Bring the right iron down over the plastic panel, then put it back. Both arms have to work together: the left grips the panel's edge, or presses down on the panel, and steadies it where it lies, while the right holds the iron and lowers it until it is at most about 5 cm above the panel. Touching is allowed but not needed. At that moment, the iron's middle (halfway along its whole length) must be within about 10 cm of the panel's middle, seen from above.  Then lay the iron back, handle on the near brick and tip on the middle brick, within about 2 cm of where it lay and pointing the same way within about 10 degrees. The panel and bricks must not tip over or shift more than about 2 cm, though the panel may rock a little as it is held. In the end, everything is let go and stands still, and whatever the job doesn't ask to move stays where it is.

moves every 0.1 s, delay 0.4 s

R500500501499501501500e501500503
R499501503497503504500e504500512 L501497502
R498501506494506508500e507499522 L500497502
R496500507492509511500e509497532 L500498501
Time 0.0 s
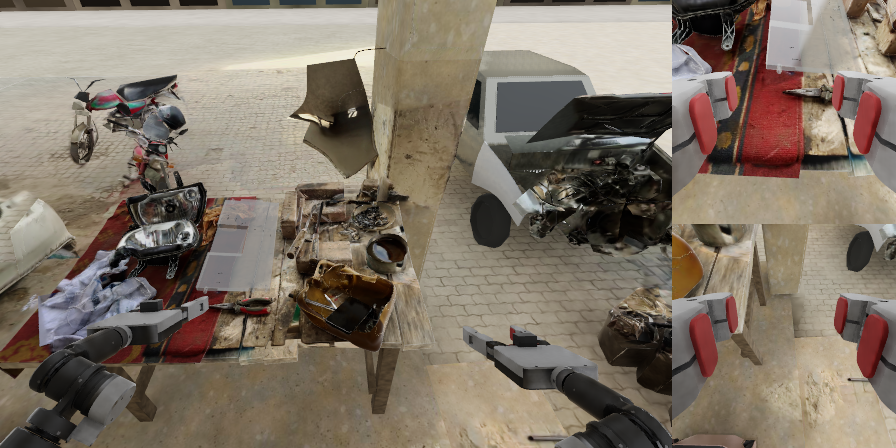C539 R600688366499566576600502500105e605627229 L392684387498564576600500503105e391624247 E500541

R495497507490511513500e511495539 L500498501
R495496503487512513500e513491544 L501498502
R496491499486512511500e514487547 L501498502
R498487494486512509500e514484545
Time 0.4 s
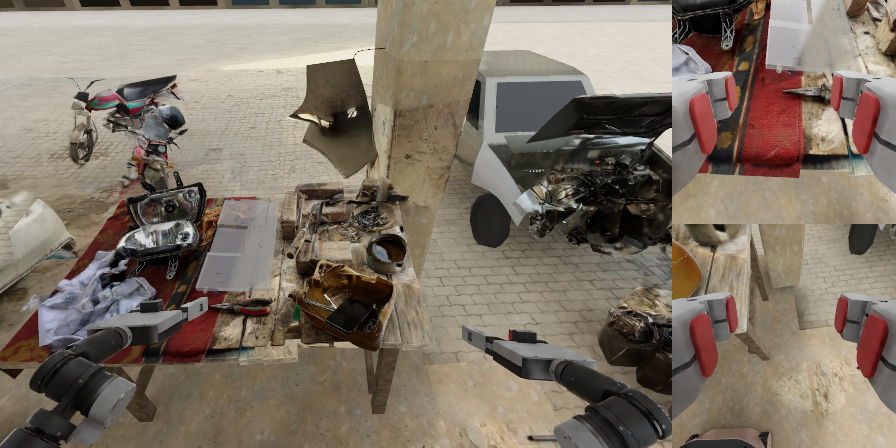C539 R600689367498569572599509494106e606626233 L392684386498564576600500503105e391624247 E500541

R502484490486512506500e513481542
R506482487487511504500e512480537
R509481487490509502500e510481529
R509485489493506500500e508485521
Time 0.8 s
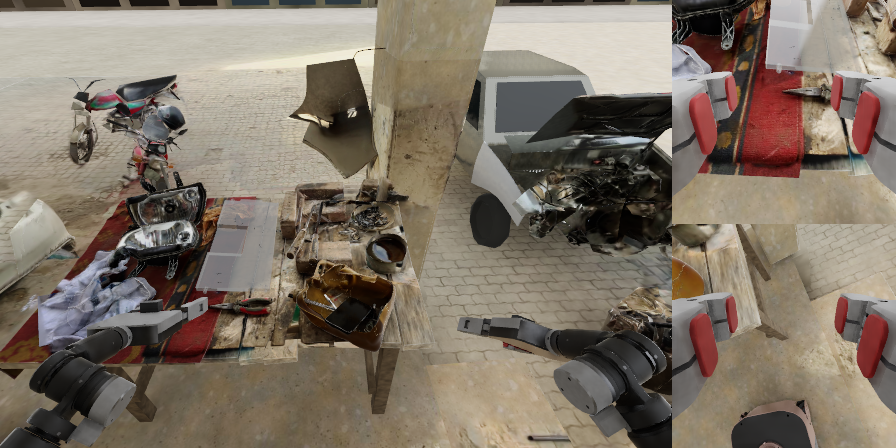C539 R596687366495583556592526470106e612622252 L392684386498565576600500503105e391624247 E500541

R507490494496504500500e505490513
R505495499e502495506
R503499500
R502500500
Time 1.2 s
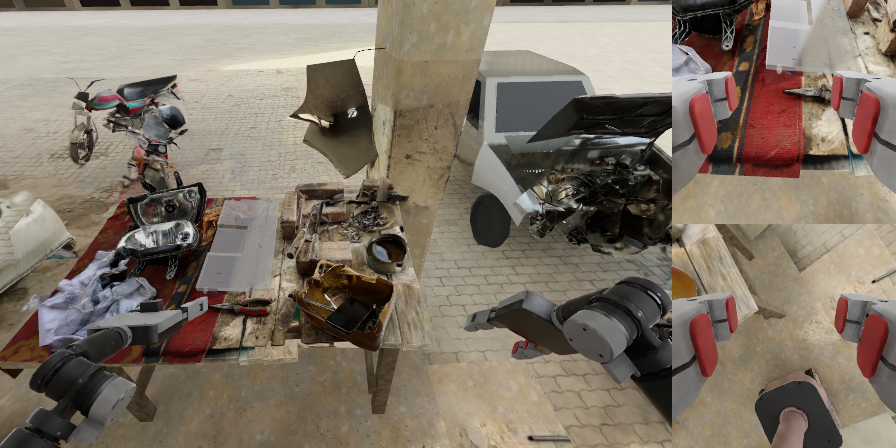C539 R598682359496591540584525452106e616615266 L392684387497564576600500503105e391624247 E500541

R503499500
R503499501
R502500501
R502499500
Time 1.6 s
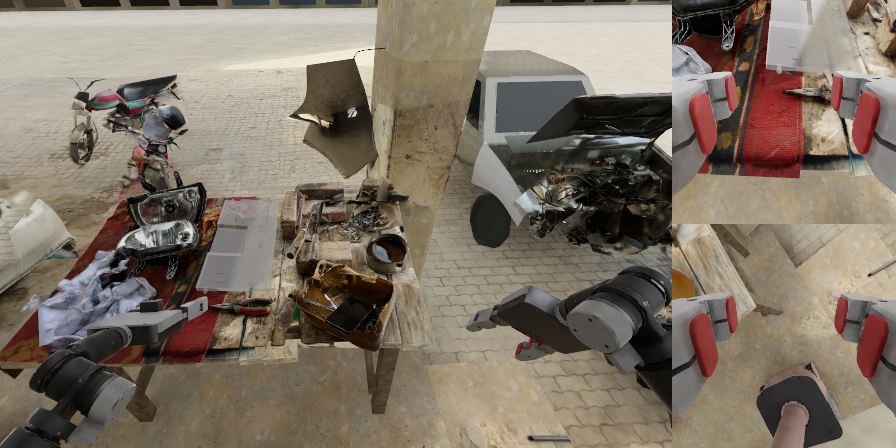C539 R598680358496592538583524450106e617613268 L392684387497564576600500503105e391624248 E500541

R503499500
R503500500
R502500500
R502500500
R503499501
R503499501
R503499500
R503500500
R502500500
R502499500
R502499501
R503500501
R503500500
R503499500
R502499500
R502500500
R503500500
R503499501
R502499501
R502499500 L513503498499503500500e502500500
R503500500 L548509492497511500500e507501502
R503500500 L593515482494521500500e513501503
R503499500 L629514469493529500500e519501505
R502499501 L650508454495535500500e523501505
R502500501 L656498440497539500500e525500505
R503500500 L646490429498540500500e525499506
R503499500 L623483429500536499500e523498505
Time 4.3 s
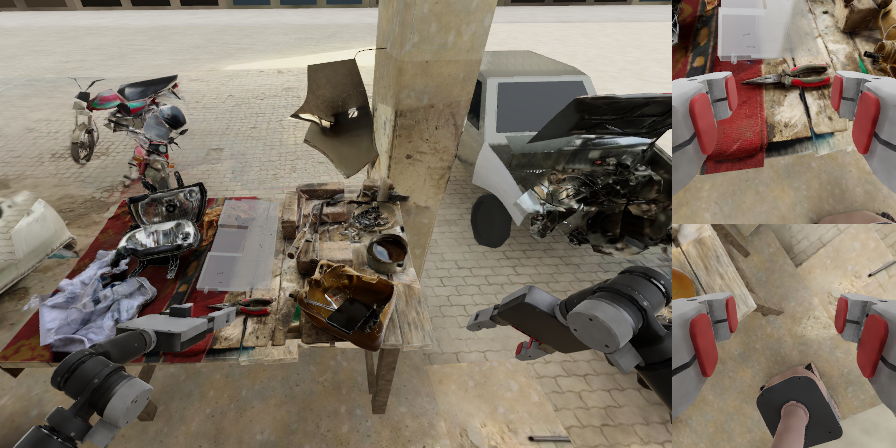C539 R598680358497592538583524450106e617613268 L419688381514569571598501481105e395624249 E500541

R503499500 L592482439502528499500e518498503
R503499500 L554487461502517499500e511499501
R503500500 L520495484501507500500e504499501
R502500500 L503499497
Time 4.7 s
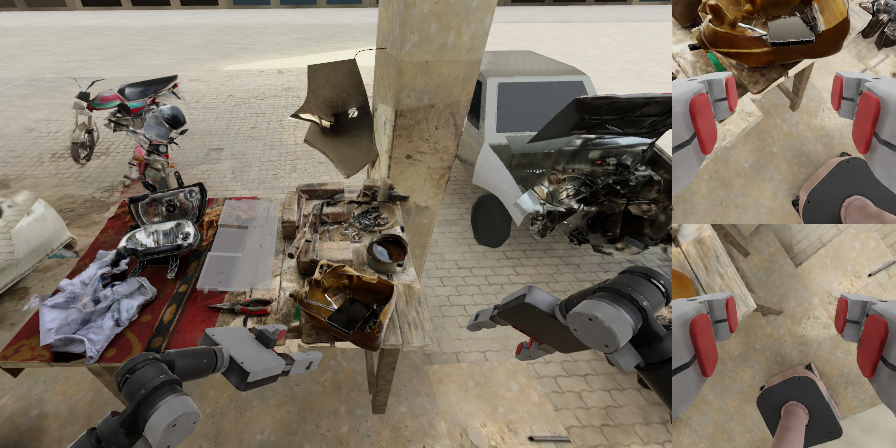C539 R598680358497592538583524450106e617613268 L481688355548573549572499431105e405624251 E500541

R502499500
R503499500
R503500501
R502500501
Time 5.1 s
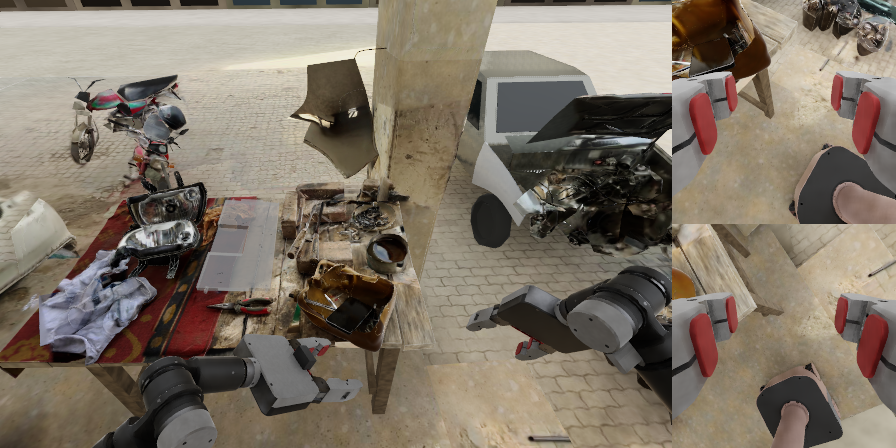C539 R598680358496592538583524450106e617613268 L501683342558571539556501417105e409624252 E500541

R502499500
R503499500
R503499500
R503500500
R502500500
R503499501
R503499501
R503500500
R502500500
R502499500
R503499500
R503499500
R503499501
R503500501
R503500500
R502500500
R502499500
R503499500
R503499500
R503500501
R502500501
R502499500 B505501503
R503499500 B510502506
R503500500 B515503509
R503500500 B518504510
R502499501 B519504511
R502499501 B519504511
R503499500 B519504511
R503500500 B519504511
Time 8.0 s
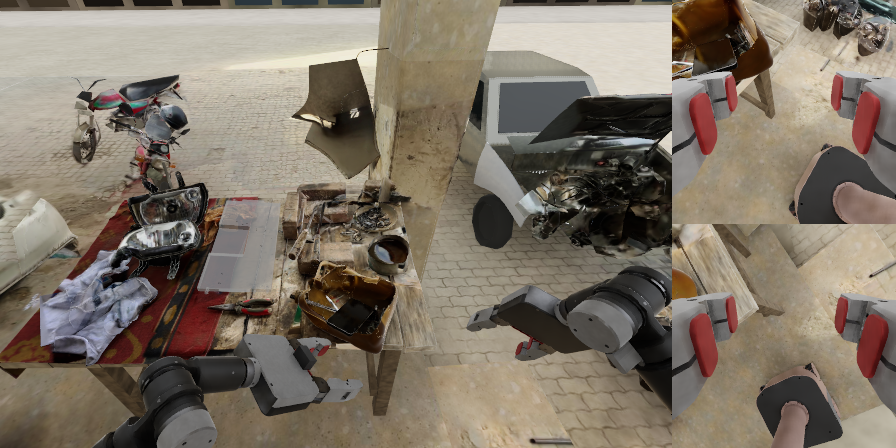C539 R597678362496592538583524450106e616612272 L500682344558571540556501417105e409622254 E500541

R502500500 B519504512
R502499500 B519504512
R503499500 B519505512
R503500501 B519505512
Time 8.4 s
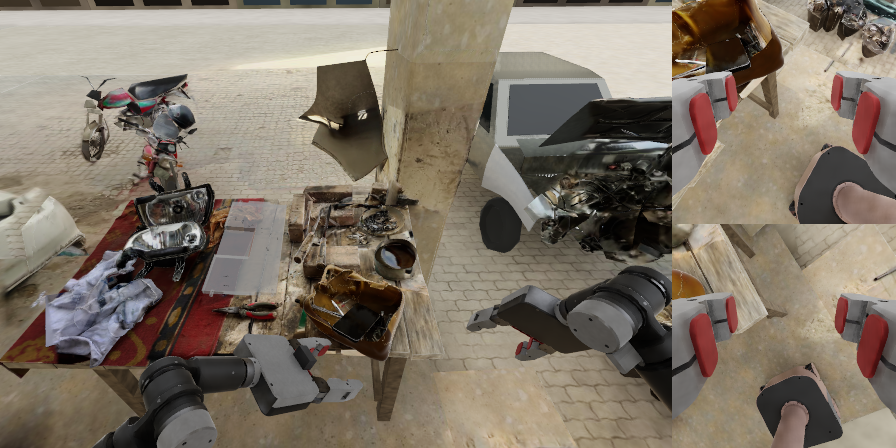C539 R599680360496592538583524450106e618614269 L502684343558571539556501417105e410624253 E500541

R502500501 B519505511
R502499500 B519504511
R503499500 B519504511
R503500500 B519504511
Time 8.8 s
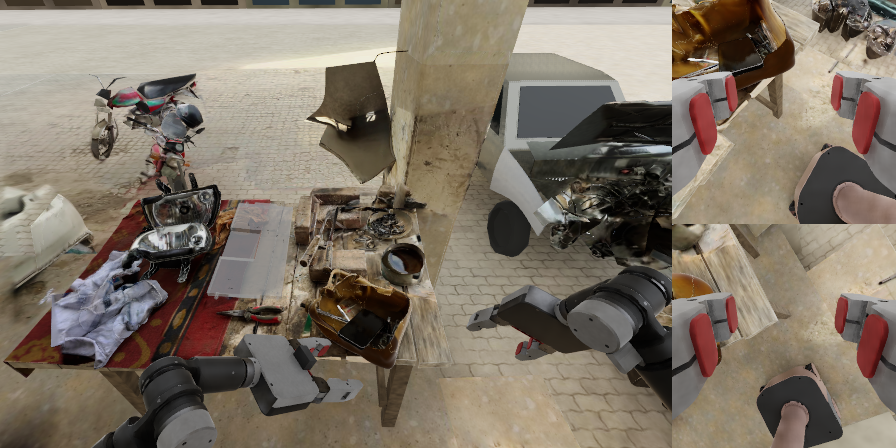C539 R595676361496592538584524450106e615609271 L498679343558571540556501417105e407620252 E500541

R502500500 B519504512
R502499501 B519504512
R502499501 B519504512
R503499500 B519504512
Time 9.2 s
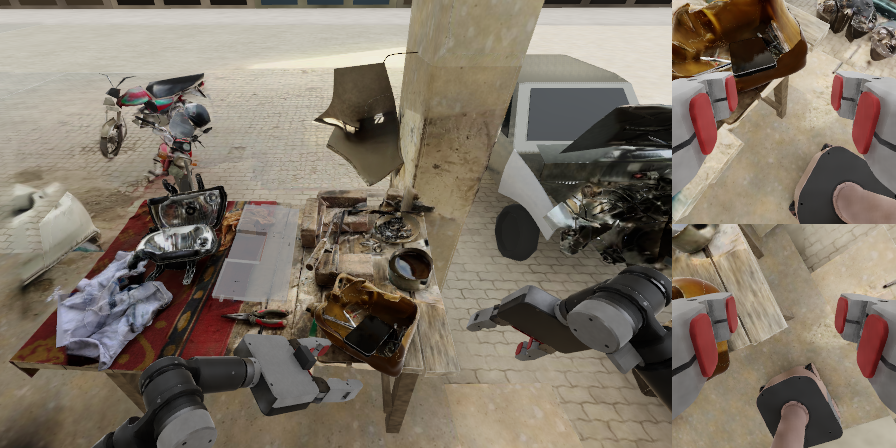C539 R601678364496592538584524451106e621612274 L504682346558571540556501417105e413622255 E500541

R503499500 B519505511
R502500500 B519505511
R502500501 B519505511
R503499501 B519504512
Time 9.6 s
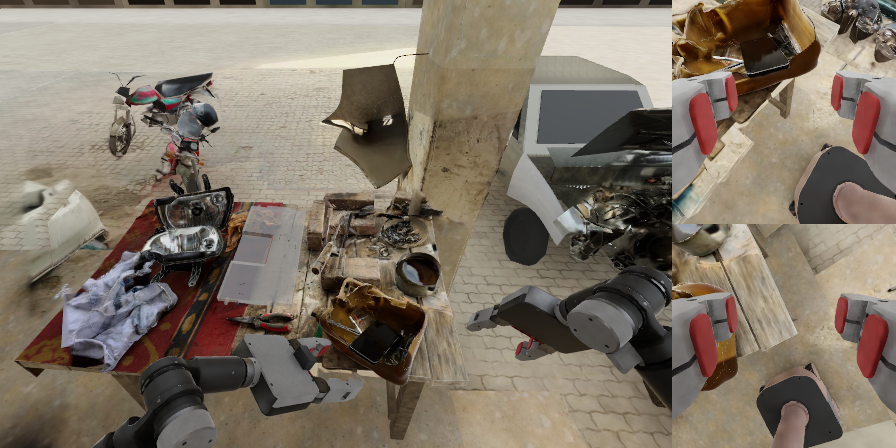C540 R602680360496592538583524450106e620614270 L505684343558571539556501417105e413624254 E500541

R503499500 B519504512
R502500500 B519504511
R502500500 B519504511
R503499500 B519504511
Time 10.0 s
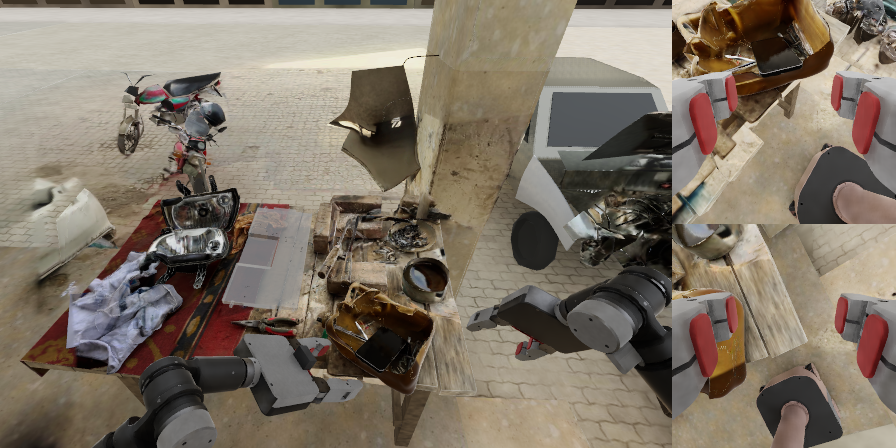C540 R599682359496592538584524451106e619616270 L502686341557571540557501418105e412626249 E500541

R503499501 B519504512
R503499501 B519504512
R503500500 B519504512
R502500500 B519504512
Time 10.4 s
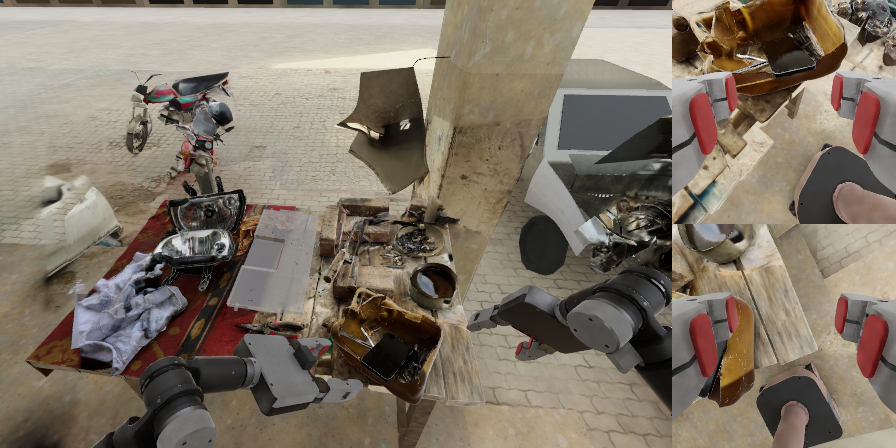C539 R598679365497592538583524449106e616612275 L501682349558571539555501417105e409623259 E500541

R502499500 B519504511
R503499500 B519505511
R503500501 B519505511
R502500501 B519505512
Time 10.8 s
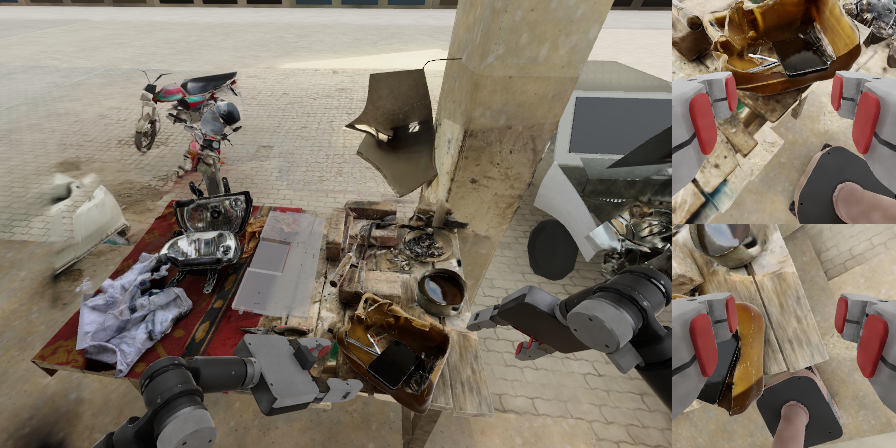C539 R600682362496592538584524451106e619616272 L502685344558571540557501418105e412626253 E500541

R502499500 B519504512
R503499500 B519504512
R503500500 B520504511
R503500500 B520504511
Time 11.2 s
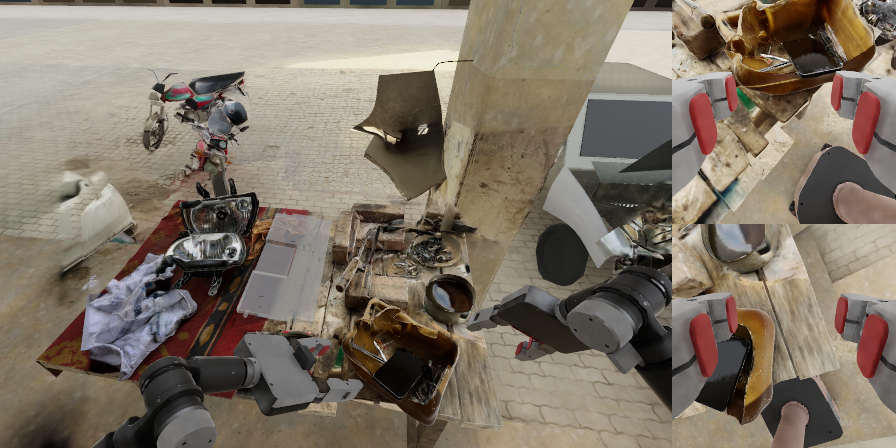C539 R598681359496592538583524450106e617614269 L501684342558571540556501417105e410625252 E500541

R502499501 B520504511
R502499501 B519504512
R503499500 B519504512
R503499500 B519504512
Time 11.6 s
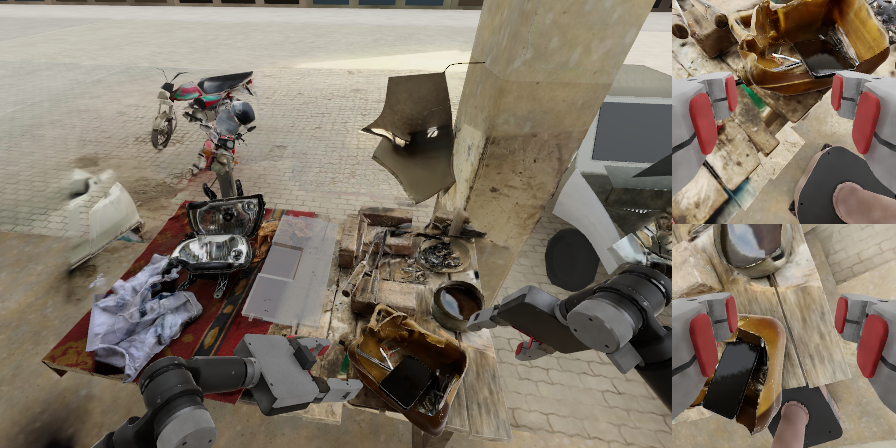C539 R598683363496592538583524450106e617616273 L501686346558571540556501417105e409627255 E500541

R502500500 B519504512
R502500501 B519504511
R503500500 B519504511
R503499500 B519504511
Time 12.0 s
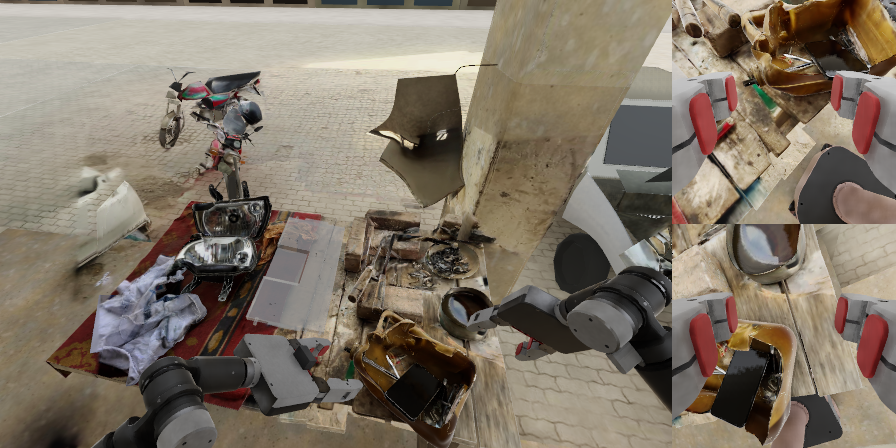C539 R598678360496592538583524450106e616612270 L501682343558571539556501417105e409622254 E500541

R502499500 B519504512
R502500500 B519504512
R503500501 B519504512
R503499501 B519504511
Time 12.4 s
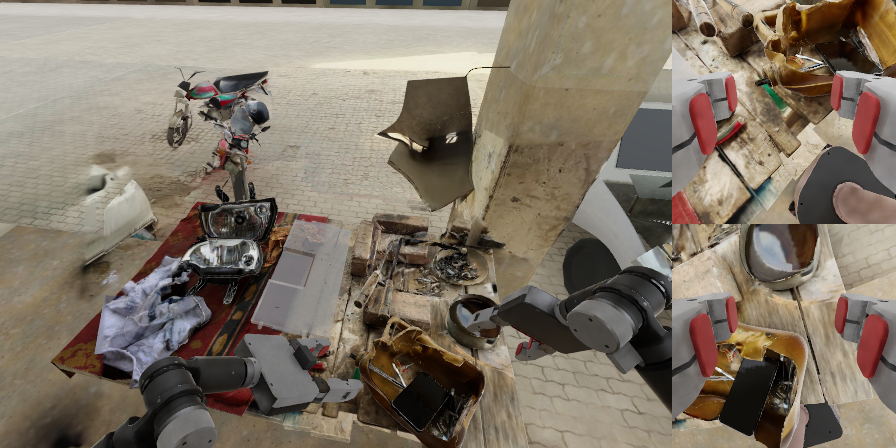C539 R597681357496592538583524450106e616615267 L500685340558571540556501417105e408626249 E500541

R502499500 B519504511
R502499500 B519504512
R502500500 B520504512
R503500500 B520504511
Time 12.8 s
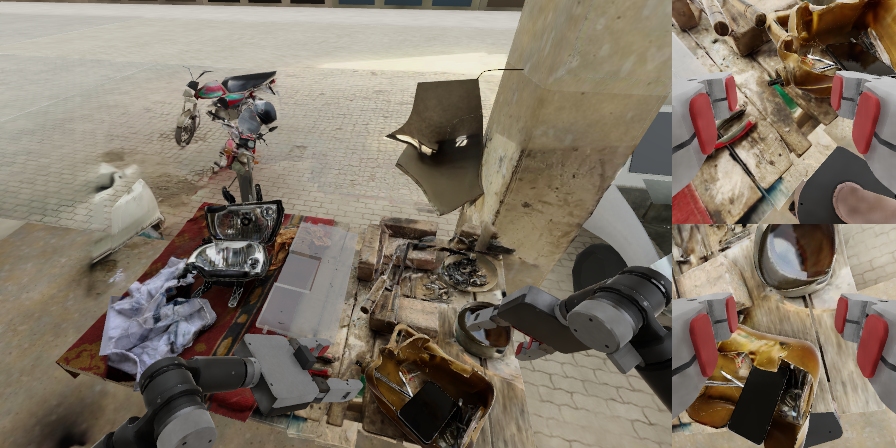C539 R599680359496592538583524450106e618613269 L502683343558571539556501417105e410624253 E500541

R503499501 B520504511
R503499501 B519504511
R503500500 B519504511
R502500500 B519504512
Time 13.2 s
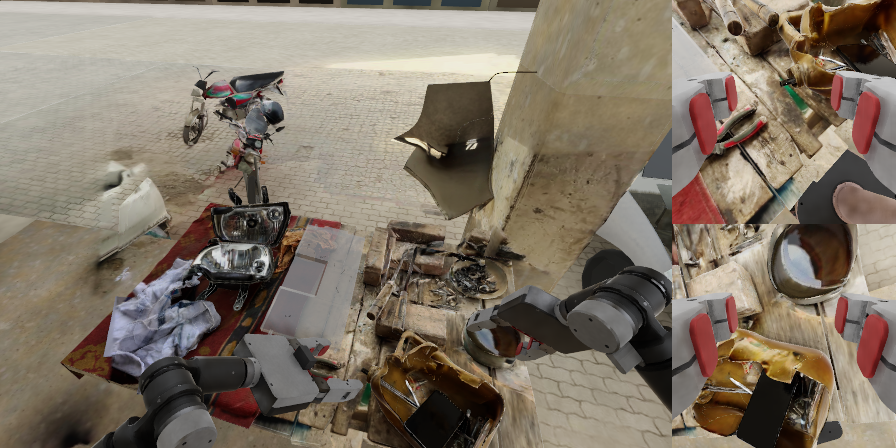C539 R598679361496592538583524450106e617613272 L501683344558571540556501417105e410623253 E500541

R502499500 B519504512
R503499500 B519504512
R503500501 B519504512
R502500501 B519504511
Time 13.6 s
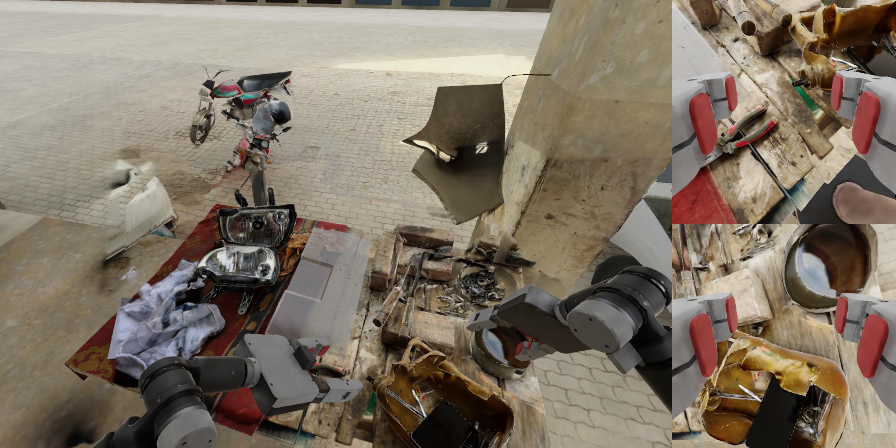C539 R600684358496592538583524450106e619617268 L503687341558571540556501417105e411628250 E500541

R502499500 B519504511
R503499500 B519504511
R503499501 B520504511
R502499501 B520504512
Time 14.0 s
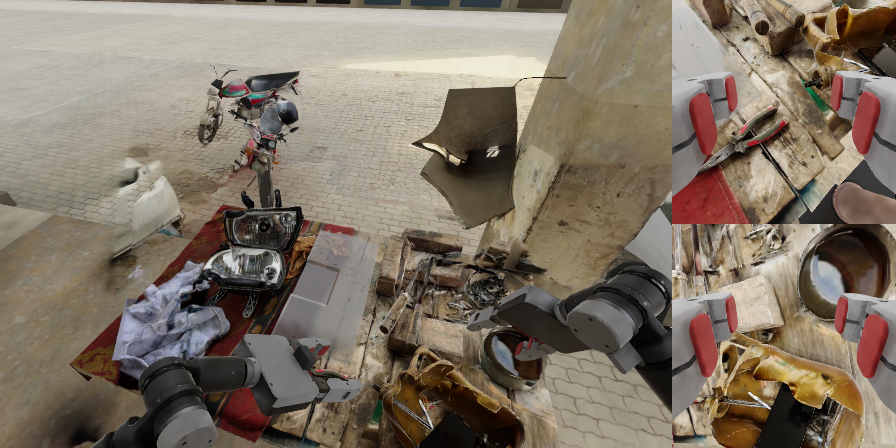C539 R599680360496592538583524450106e618613270 L502683343558571540556501417105e410624253 E500541

R502500500 B520504512
R503500500 B519504512
R503500500 B519504511
R503499501 B519504511
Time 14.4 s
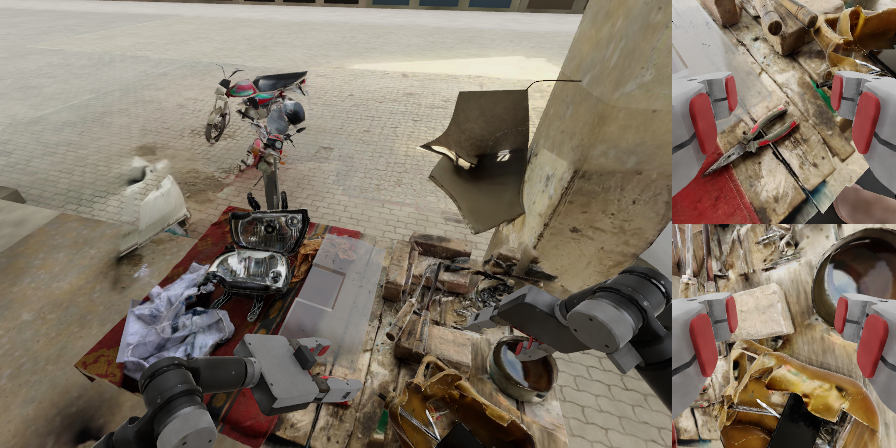C540 R599680360496592538583524450106e619614270 L502684343558571540556501417105e411625252 E500541

R502499500 B519504511
R502499500 B519504512
R502500500 B519504512
R503499501 B519504512
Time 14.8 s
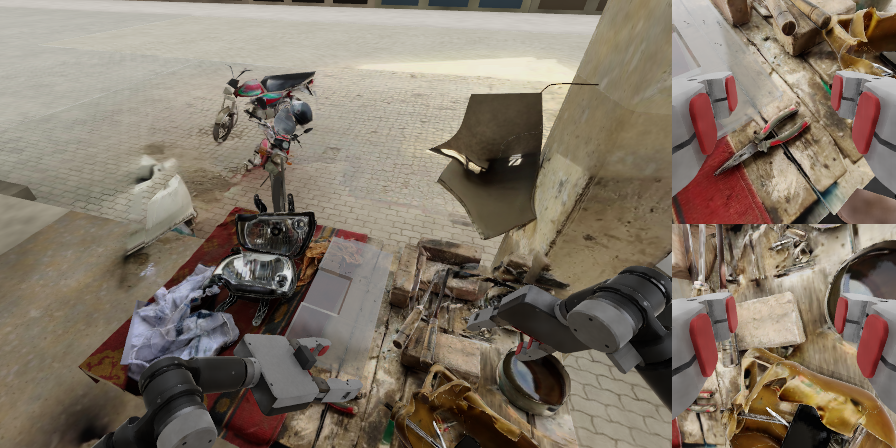C539 R597681359497592538583524449106e615614269 L500684343558571539555501417105e408625253 E500541

R503499501 B520504512
R503500500 B520504511
R503500500 B520504511
R502499500 B519504511
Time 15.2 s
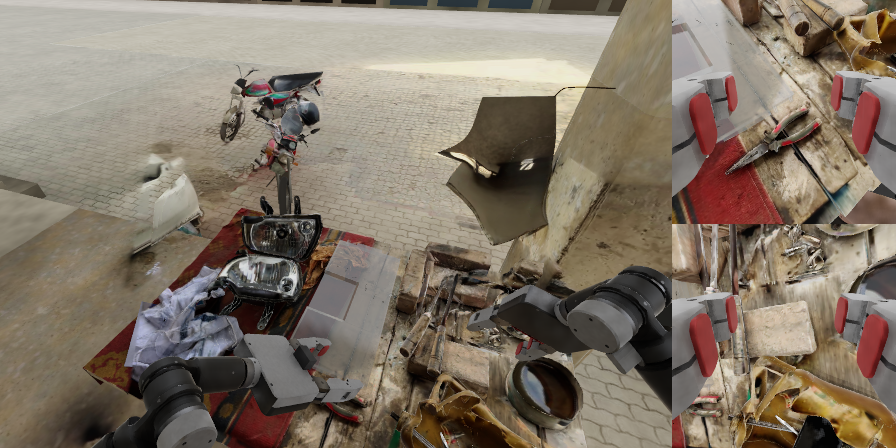C539 R598679359497592538583524449106e616613269 L501683343558571539555501417105e408623253 E500541

R502499501 B519504512
R503500501 B519504512
R503499500 B519504512
R502499500 B520504512
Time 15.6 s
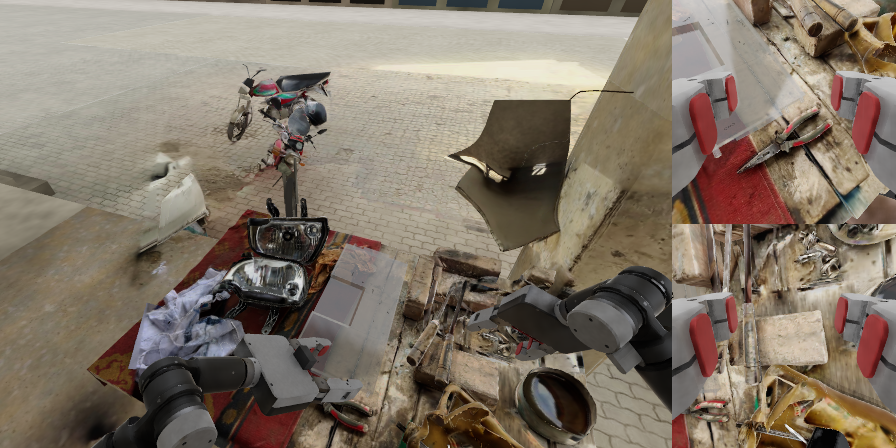C539 R600676360497592538583524449106e618610270 L502679344558571539555501417105e410620254 E500541

R502500500 B520504511
R503500500 B520504511
R503500500 B519503511
R502499501 B519503511
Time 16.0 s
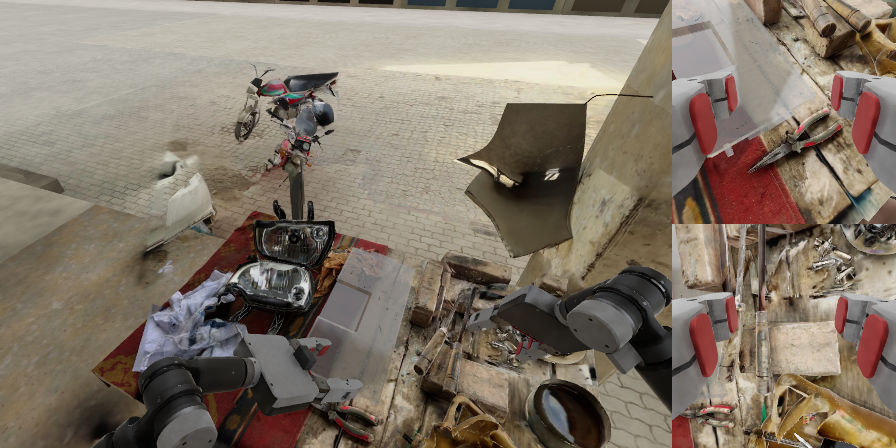C539 R601676363496592538584524451106e621609273 L504679345558571540557501418105e413620254 E500541

R502499501 B519503512
R503500500 B519504512
R503500500 B519504512
R503499500 B515503509
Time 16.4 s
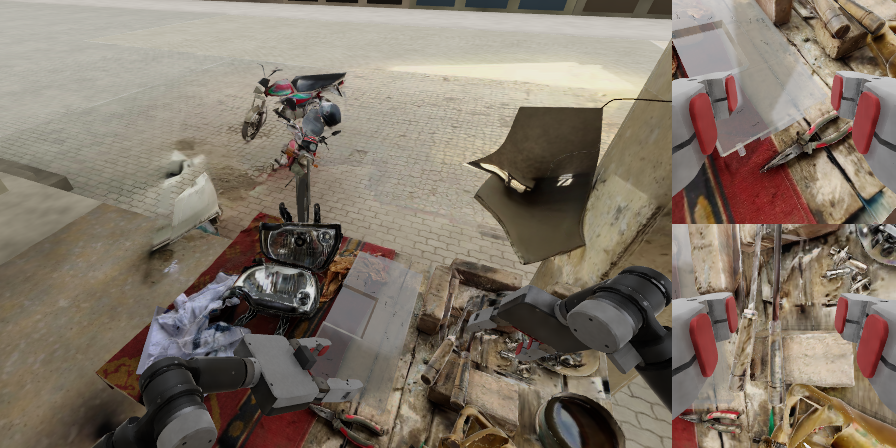C539 R598680362496592538583524450106e617614272 L501684345558571540556501417105e410625254 E500541

R502499500 B510502505
R502500501 B505501503
R503500500
R503499500
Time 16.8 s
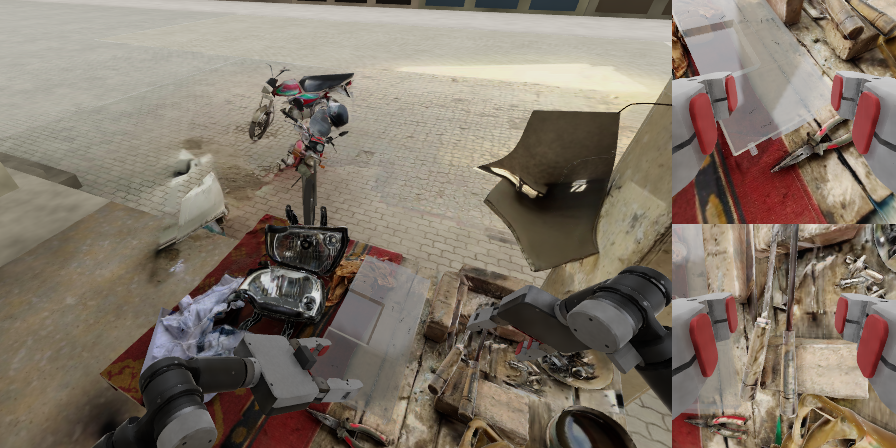C538 R603678363497592538583524449106e621612272 L505682346558571539555501417105e413623256 E500541

R502499501
R503504500499500499460 L501506502499499500460
R504510500499500499460 L502512503499499500460
R504511500500500499468 L503514503500500500460
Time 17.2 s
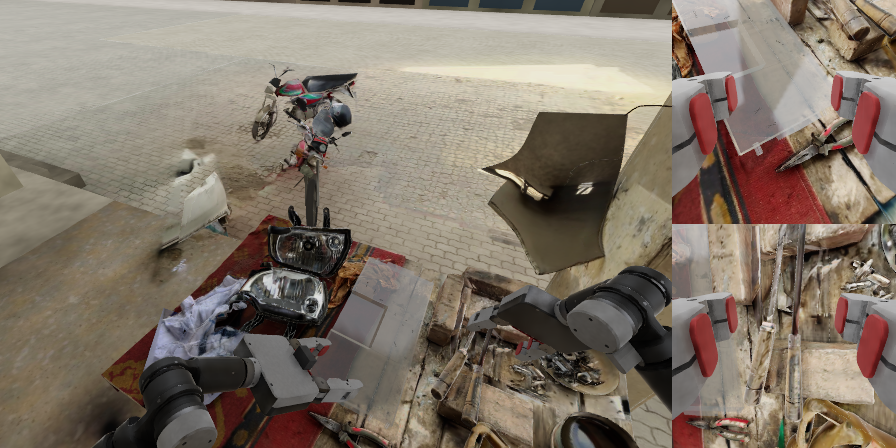C538 R603679362497592538583524449106e621612271 L506682346558571539555501416105e413623256 E500541

R504512499500500499462 L502513503500500500460
R504512499 L502513503500500500487
R504511499 L502513504500500500495
R504511499500501499500 L502513504500499500506
R504512499 L503513503
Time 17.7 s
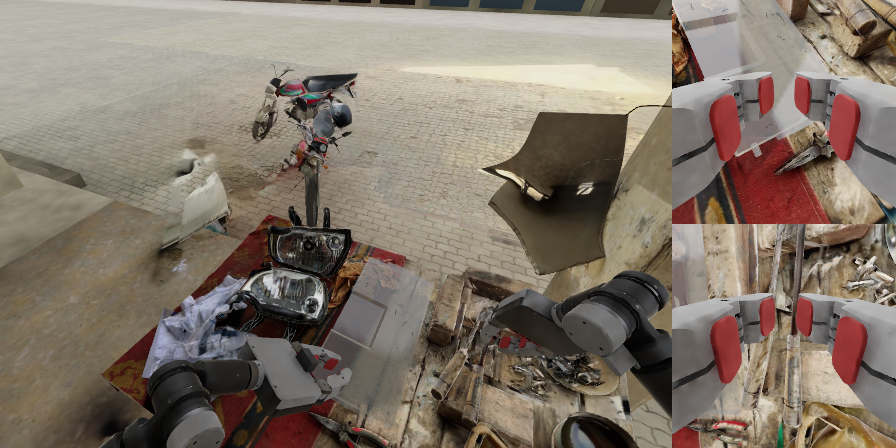C538 R603682362497593538583524449029e621613270 L506687346558572539556500417022e414623257 E500541

R504512500499501499505 L503513503
R504512500 L502514503
R503511500 L502513504
R504511500500500499507 L502513503
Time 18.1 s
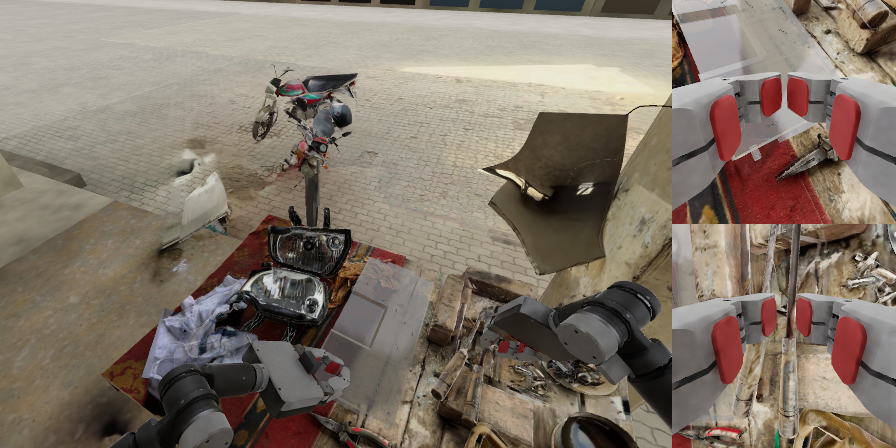C538 R604687361497592538582523448029e621614268 L507692348558571539556500417011e414622257 E500541

R504511502 L502513503
R503512503 L501513502
R503511503500500499505 L501513502e497499506
R503510503 L501513501500499499500e497498506
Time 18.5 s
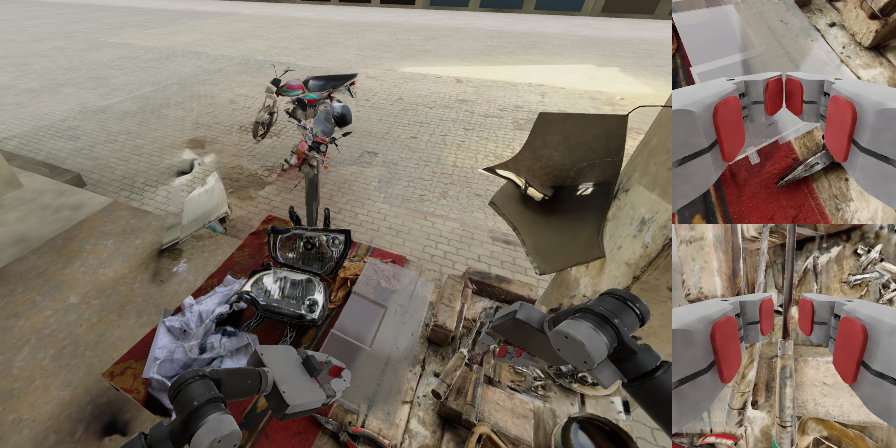C538 R605692362498593537582523448032e620615267 L508698349558571539556500417012e415622258 E500541

R503510502 L500513501
R503509502 L500512501
R502507502500500499507 L501509501
R502506503 L501507501
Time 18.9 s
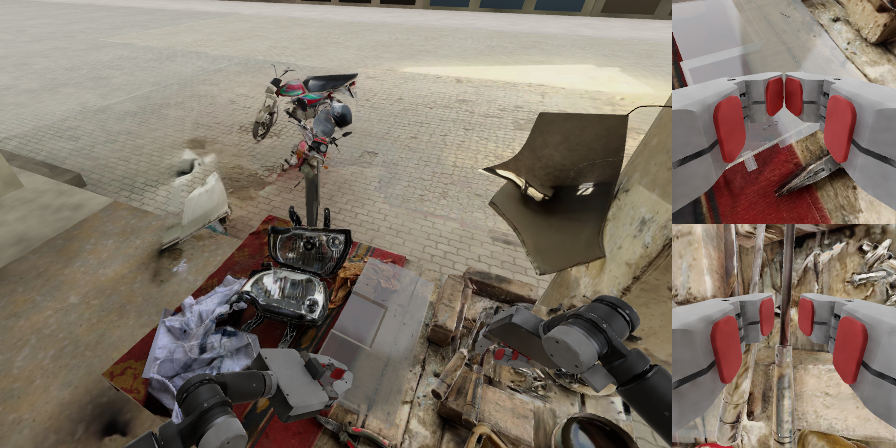C538 R605697363498593538582523447030e620615267 L510703350558571540557499418012e416621260 E500541

R503506503 L500507500
R503505502500500499505 L500507500
R503504502 L500507500
R502504502 L500506500
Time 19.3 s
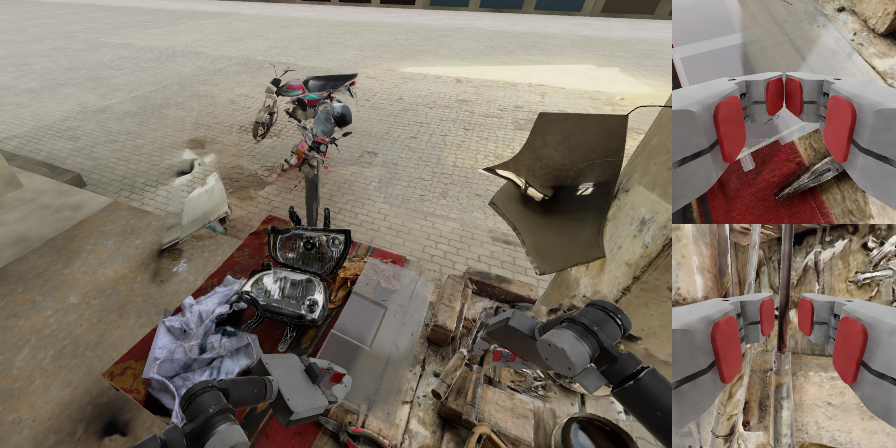C538 R605701364498593538582523447027e620615267 L509708351558571540557500418012e416621261 E500541

R502504502 L500505500
R502503502500500499507 L500505500e497498506
R503503502 L500504500e497498506
R503502502 L499504500
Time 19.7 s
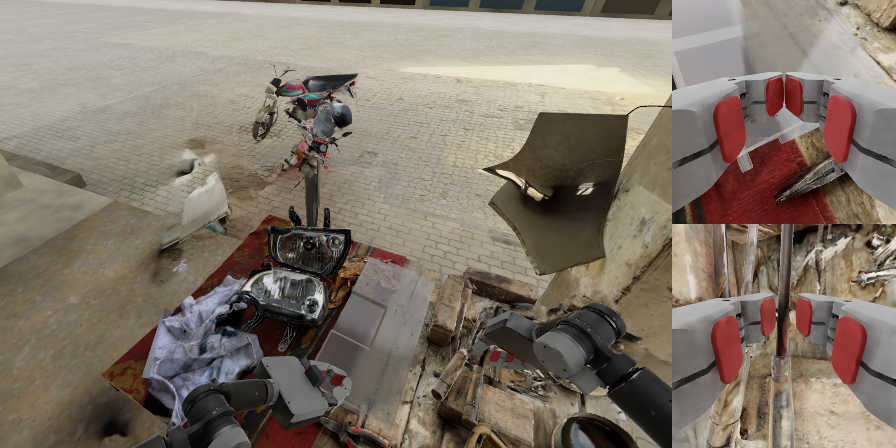C538 R605703364498593538582523447026e619615267 L509711351558571540557500418013e416620262 E500541

R503502502500500500505 L500504500
R503502501 L500503500
R503502501 L500503500
R503501501 L501502500
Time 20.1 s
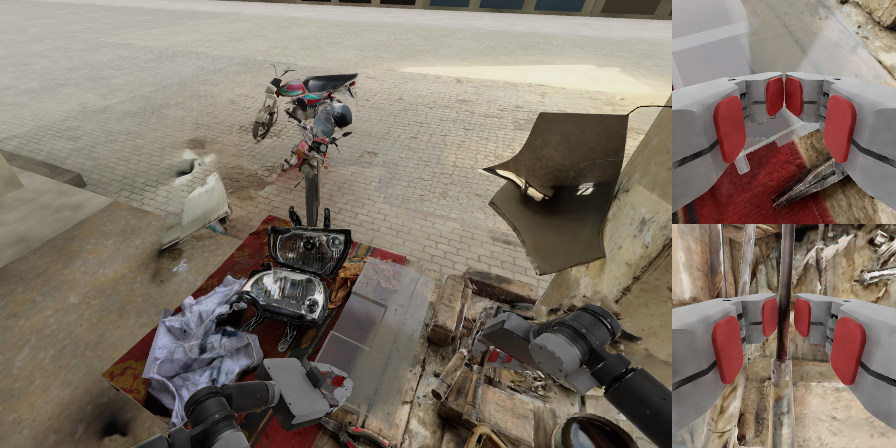C538 R605705365499593538582522447028e619615267 L510712351559571540557499418013e416620263 E500541

R503501501499500499506 L500502500
R503501501 L500503500
R502501502 L500502500
R502501501500500499507 L500502500
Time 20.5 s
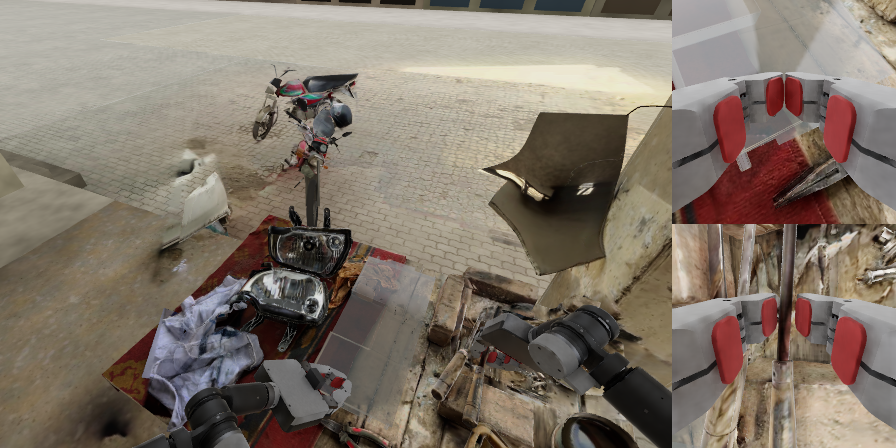C538 R605706365498593538582523448028e619615267 L509714350558571540557499418012e416619263 E500541

R503501501 L500503500
R503501501 L499503500
R503501501500500499505 L500503500e497498505
R503501501 L500503500e497498505
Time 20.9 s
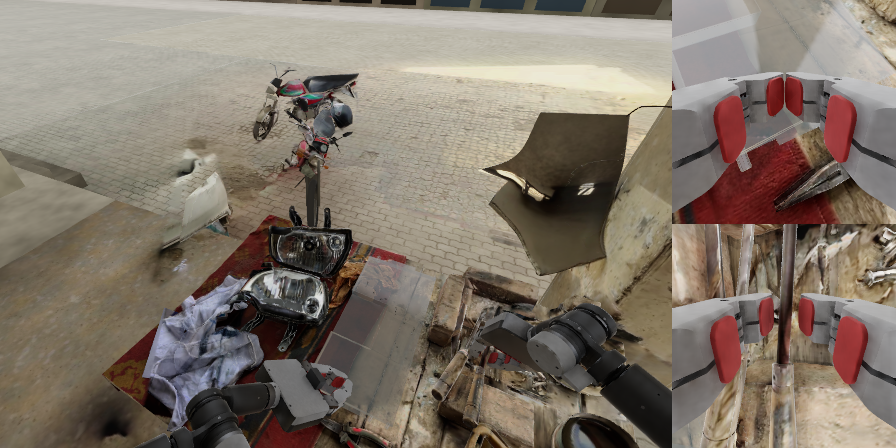C538 R605707366498593537582522447032e618615268 L510714351559570540557500418012e416619264 E500541

R503501501 L499503499
R503501501 L499502499
R503500501500500500505 L499502499
R503499501 L499502499
